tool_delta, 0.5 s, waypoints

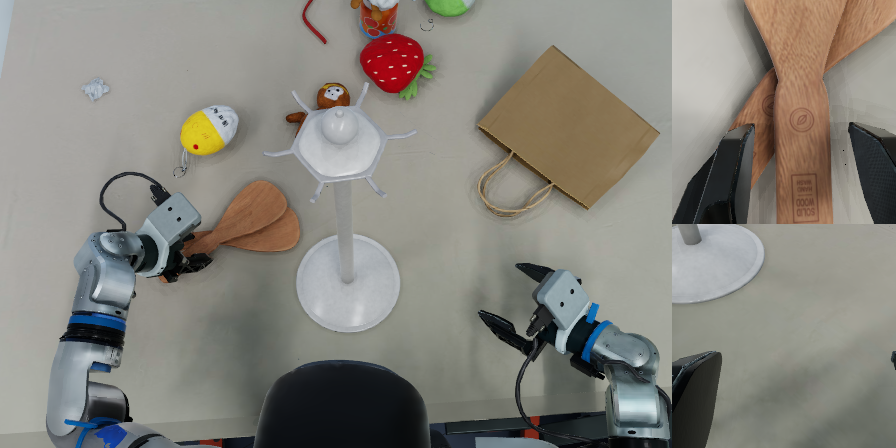R 208 799 252, -67 42 61, 66 -4 75, 82. L -214 847 336, 44 82 37, 66 -2 -75, 44. Camera 869, -2 91 40, 100 2 0

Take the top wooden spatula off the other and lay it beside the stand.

L498500502501500500492
